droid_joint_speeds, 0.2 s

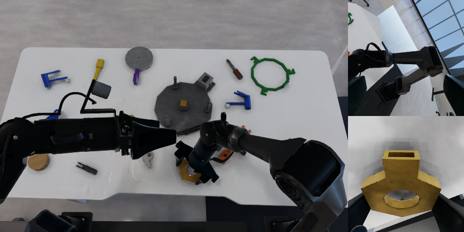R joints 43 111 -57 30 47 65, 174 -31 19, -28 27 -92, -69 -72 0, 74. L joints -27 60 -65 -65 58 10, 165 37 410, 17 -94 -28, -47 -33 82, 100. Camera 2 1 852, 40 2 -92, 2 -100 -1

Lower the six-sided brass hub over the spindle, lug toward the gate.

[0.00, -0.02, -0.04, -0.03, 0.05, 0.03, 0.67, 0.00, 0.00, 0.00, 0.00, 0.00, 0.00, 0.00]
